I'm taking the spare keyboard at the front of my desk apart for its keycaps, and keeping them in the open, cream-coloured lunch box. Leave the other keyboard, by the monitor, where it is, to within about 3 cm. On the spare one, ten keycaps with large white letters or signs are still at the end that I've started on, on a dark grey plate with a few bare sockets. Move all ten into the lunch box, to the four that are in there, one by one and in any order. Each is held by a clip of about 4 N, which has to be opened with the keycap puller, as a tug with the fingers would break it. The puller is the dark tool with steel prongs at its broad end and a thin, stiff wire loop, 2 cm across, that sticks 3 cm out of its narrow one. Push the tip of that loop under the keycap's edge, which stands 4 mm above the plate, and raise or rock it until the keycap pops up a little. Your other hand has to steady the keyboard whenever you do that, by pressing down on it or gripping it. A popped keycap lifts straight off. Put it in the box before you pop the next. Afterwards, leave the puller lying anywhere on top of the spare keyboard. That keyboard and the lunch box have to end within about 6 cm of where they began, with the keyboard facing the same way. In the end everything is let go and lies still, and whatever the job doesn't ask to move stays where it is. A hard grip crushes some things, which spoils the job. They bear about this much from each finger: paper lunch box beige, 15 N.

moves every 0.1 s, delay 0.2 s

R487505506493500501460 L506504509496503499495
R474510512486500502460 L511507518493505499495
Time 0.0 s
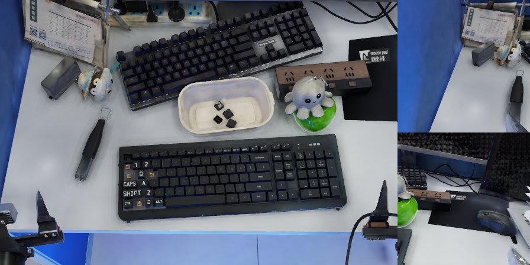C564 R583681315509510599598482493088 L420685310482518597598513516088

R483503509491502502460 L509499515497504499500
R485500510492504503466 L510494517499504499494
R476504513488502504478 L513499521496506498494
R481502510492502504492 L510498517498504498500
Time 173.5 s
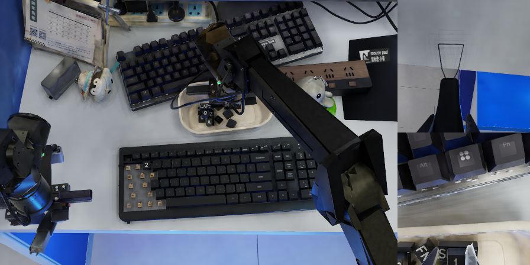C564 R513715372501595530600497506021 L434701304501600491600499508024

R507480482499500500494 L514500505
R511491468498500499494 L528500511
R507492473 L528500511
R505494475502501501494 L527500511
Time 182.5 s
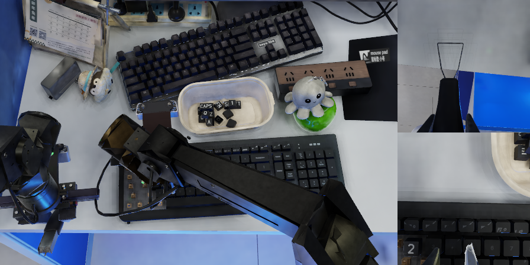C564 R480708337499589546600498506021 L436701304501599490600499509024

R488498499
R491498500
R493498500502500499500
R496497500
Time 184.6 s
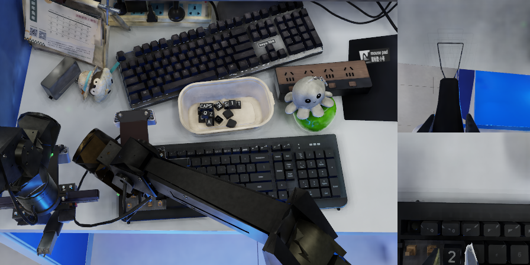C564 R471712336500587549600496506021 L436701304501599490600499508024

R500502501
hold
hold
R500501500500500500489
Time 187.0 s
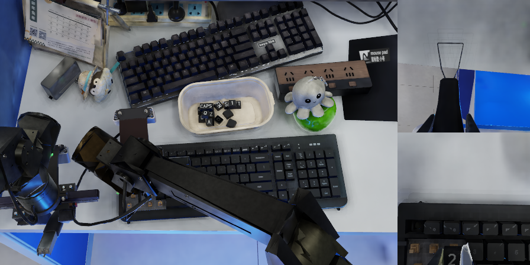C564 R471710337499587550600497506014 L436701304501599490600499508024

hold
R510491507499500500500
R520483514498500499500
R523481517
R526490519496499499500
R527498519495498499500
R530501521494498499500
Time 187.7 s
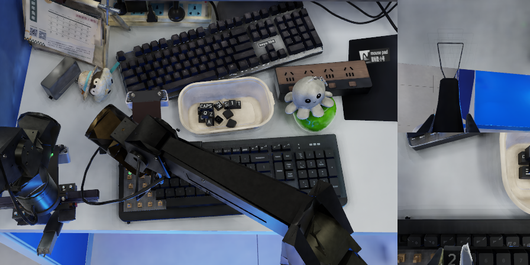C564 R478704342500588548600498504014 L436701304501599490600499508024

R531501522494499499500
R530500521494499499500
R529500520494498499500
R528499521495498499500 L508498504503504498490
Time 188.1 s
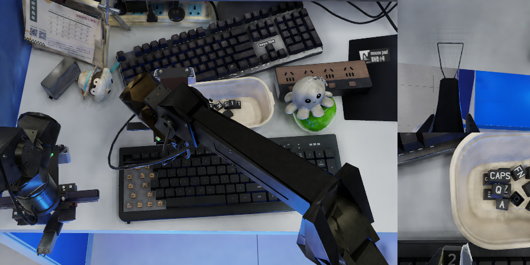C564 R490703351500591542600498504014 L436701304501599490600499508024

R529500521495498499500 L517497507505509497490
R529502521494498499500 L522496510507511496490
R529511520493498498500 L526495512508512496490
R529518519493498498500 L528494513509514495490
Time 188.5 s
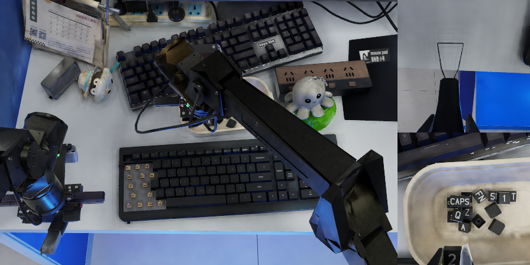C564 R501700360499593537600499504014 L440701305502600493600498501024

R521518513494497499500 L523495511507511495490
R509523506497498499500 L525495512508512495490
R500529500 L531494514510515495490
R496528499 L536493517511517494490
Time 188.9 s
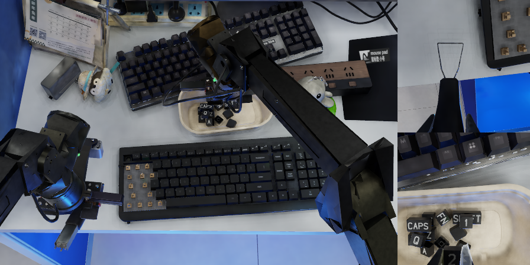C564 R511704367501595531600498504014 L448699308505600501599495484024

R496520501 L536494517511517493490
R497512502 L537496517511517493490
R498510501 L538497517511517493490
R498507501 L540497518510516493490
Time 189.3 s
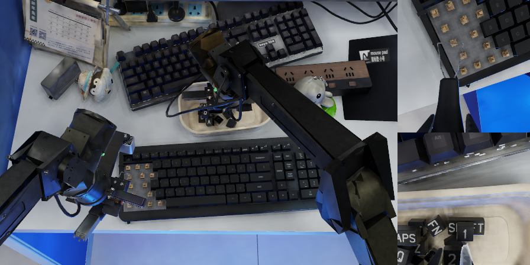C564 R511712367501595530600498504014 L458698312511599510594493466024

R498506500 L540498518509514494490
R499507499 L536499516508512495490
R499507499499499500514 L536500516508512495490
R499506499499498500507 L538501517509512494490
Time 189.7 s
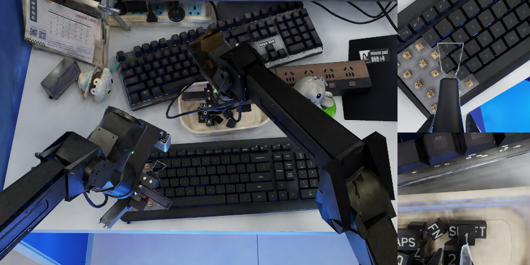C564 R511713367500595531600498504014 L473698318521596519583492445024

R499505500 L537500516508512494490
R499504500 L538500516508512494490
R500503500 L540501517508512494490
L538501515508512494490
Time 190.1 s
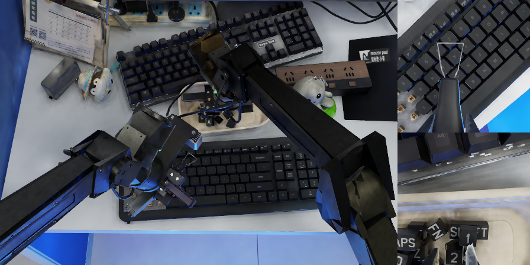C564 R511714367500595530600498506022 L485700323528593523574494433024

R500486500 L537502515509513494490
R500472500 L539504516509514494490
R501474499 L531502513507511494490
R506475495 L520510509505506496490
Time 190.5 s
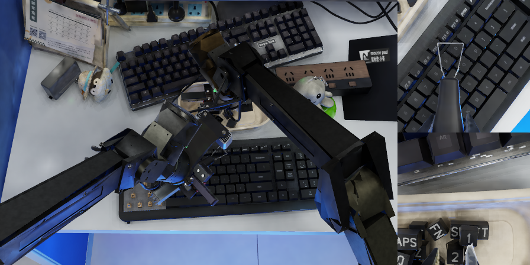C564 R510711368499595530600499506022 L498702328536590526562498422024

R511470492 L513520506503502497490
R510475494 L509517504502501498490
R514475492 L505510504
R519478490 L505504505502500497490
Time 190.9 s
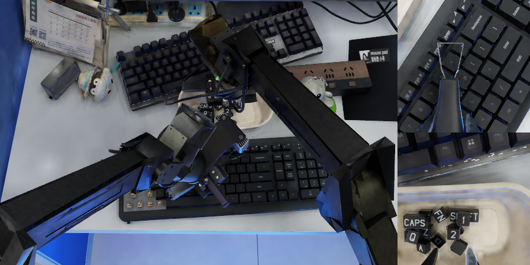C564 R512704367500596529600498506022 L504707330540588527557499418024

R519478490 L504506503
R511485494 L503503503
R509489495 L504499503
R509490494 L504498503
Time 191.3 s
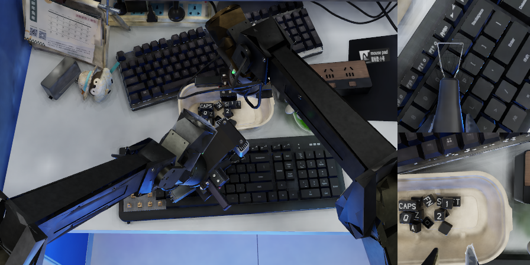C564 R518695364500595530600498506022 L504712330540588527557500418024

R510487494 L504498503
R509488495 L504498503
R508491495 L504498503
R506493495 L503498502
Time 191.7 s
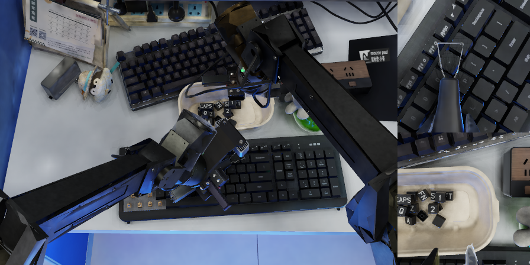C564 R521692363500595530600498506022 L504712330540588527557500418024

R506492496 L502499501
R506492496
R506492496
R504494497
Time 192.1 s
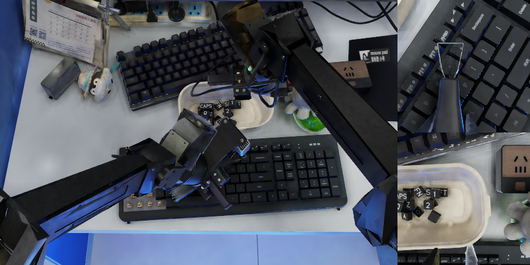C564 R523690362500595530600498506022 L505712331541587528557499418024

R502496498
R501497498
R501498498
R501497498
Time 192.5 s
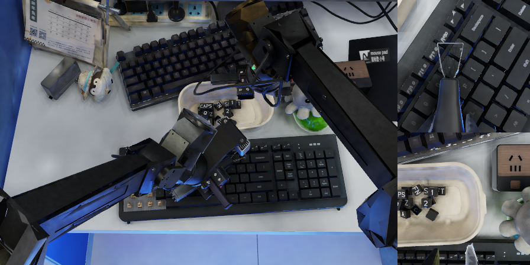C564 R524688361500596530600498506022 L505712331541587528557499418024

R501497498
R501497499
hold
hold
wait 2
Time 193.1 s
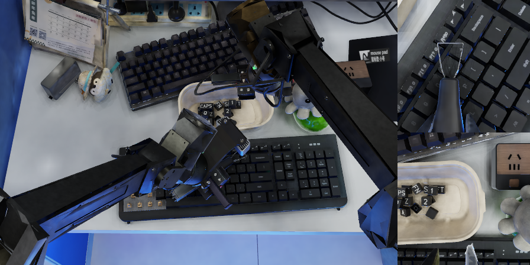C564 R525688361500596530600498506022 L505712331541587528557499418024

L500501500502500498490
L500502500503500495490
L500502501504500494490
L501501501504500495490
L501503501503500497490
L500504499
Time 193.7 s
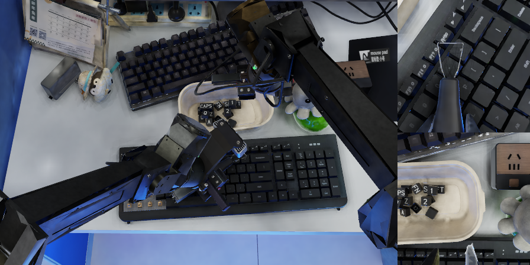C564 R525688361500596529600498506022 L505712331546583531557499418024

L500500500
L500500500
hold
hold
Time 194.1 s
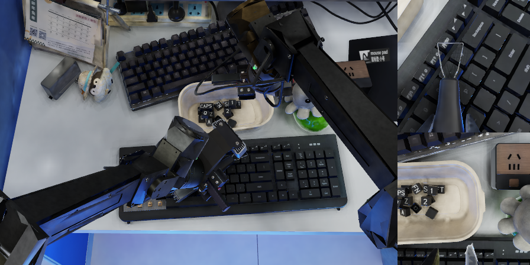C564 R525688361500596529600498506022 L506712332548582533557500418024

hold
L500500500
L500500499500500500519
L500500500501500500519
L500500500501500500516
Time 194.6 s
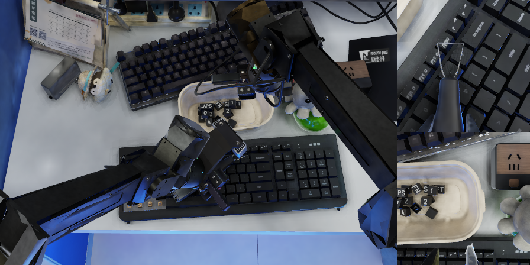C564 R525688361500596530600498506022 L506713332548582532557500418025

hold
hold
hold
hold
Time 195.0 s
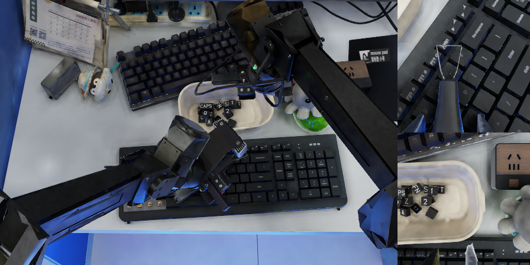C564 R525688361500596530600498506022 L506712332548582532556500417042

hold
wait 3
L499488500
L499475500
L494465496
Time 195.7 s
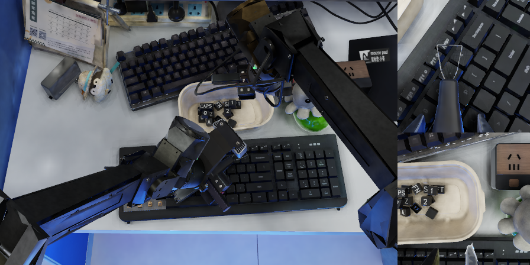C564 R525688361500596530600498506022 L505712332547582533557500418042

L488464491
L476467483
L468468478
L465470474
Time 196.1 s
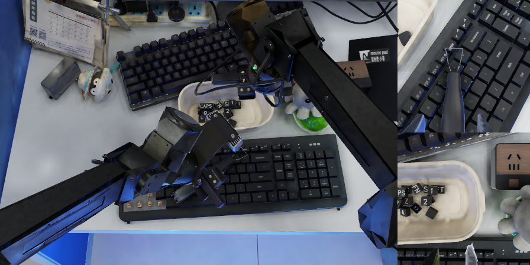C564 R525688361500596530600498506022 L502700329547581534557501418042

L465470473
L479483483
L494495493
L501503497
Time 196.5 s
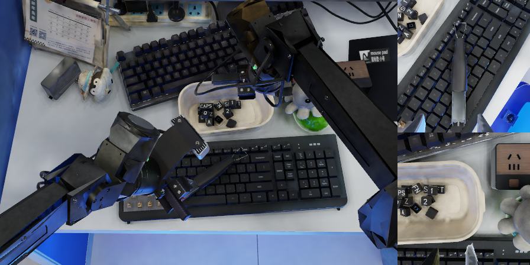C564 R525688361500596530600498506022 L489687321547581535558502418042

L502501499
L502500499
L502500499
hold
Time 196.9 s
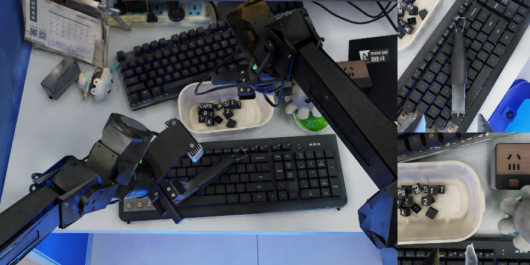C564 R525688361500596530600498506022 L488687320547582534557501418042

hold
hold
hold
hold
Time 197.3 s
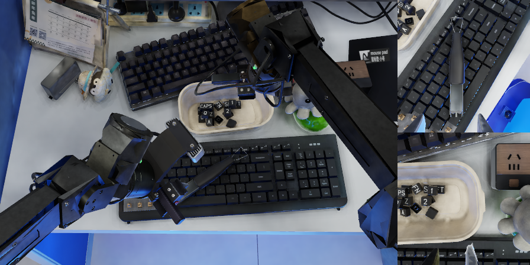C564 R525688361500596530600498506022 L488687319548582533557500418042

hold
hold
hold
hold
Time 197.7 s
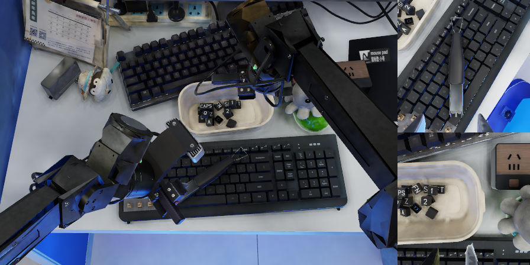C564 R525688361500596530600498506022 L488687319548582533557500418042

hold
hold
hold
hold
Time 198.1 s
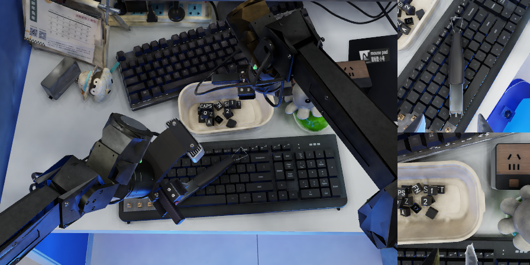C564 R525688361500596530600498506022 L488687319548582533557500418042

hold
hold
hold
hold
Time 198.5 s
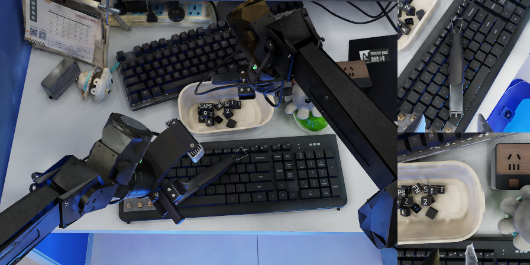C564 R525688361500596530600498506022 L488687320548581533557500418042

done
